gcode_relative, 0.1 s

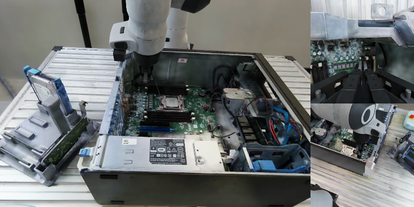R 305 -1 99, -28 -11 -96, -91 -29 30, 1. Camera 753 162 459, -69 -19 -70, -32 95 5

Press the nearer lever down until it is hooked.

G91 G1 X0.0 Y0.0 Z0.0 A0.0 B0.0 C0.0 S0.0
